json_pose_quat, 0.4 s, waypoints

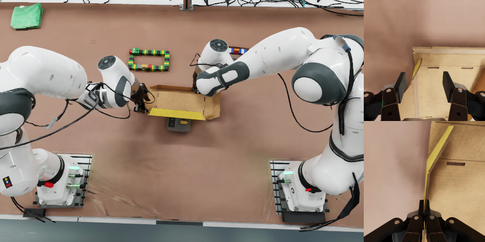R 426 -55 30, 0 23 -97, -100 1 1, 4. L 313 168 69, -3 -25 -97, 100 -7 -1, 56. Camera -142 -15 1094, 35 1 -94, 2 -100 -1
{"right": {"position": [0.426, -0.055, 0.030], "rotation": [0.079, -0.698, 0.707, 0.082], "gripper": 0.004}, "left": {"position": [0.313, 0.168, 0.069], "rotation": [0.085, 0.726, 0.676, -0.096], "gripper": 0.056}}

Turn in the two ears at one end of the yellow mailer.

{"right": {"position": [0.423, -0.055, 0.028], "rotation": [0.083, -0.699, 0.705, 0.083], "gripper": 0.000}, "left": {"position": [0.317, 0.171, 0.037], "rotation": [0.088, 0.723, 0.678, -0.097]}}
